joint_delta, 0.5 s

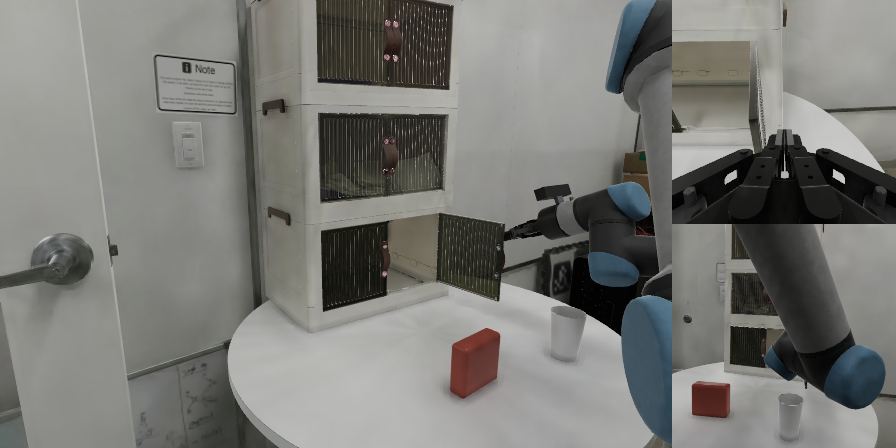R joints -236 -45 104 -200 -43 -30, 653 -398 218, 90 -3 -43, -4 -100 0, 1. Camera 38 497 471, 83 -52 -21, -53 -85 -1

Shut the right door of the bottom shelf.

R653494563347379628499
